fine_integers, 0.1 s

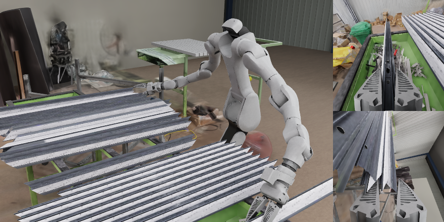R 334 -884 158, 73 -63 -27, 6 -33 94, 66. L 369 846 147, 68 22 -70, 22 -97 -10, 52. Camera 1019 1682 955, -33 -88 -34, -94 35 0
33433,-88364,15823,18150,6054,7385,6632,36902,84580,14691,-27349,-2498,-11241,5196

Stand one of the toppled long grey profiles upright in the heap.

33538,-88443,15737,18149,6096,7315,2628,37050,84664,14052,-27353,-2528,-11291,1217
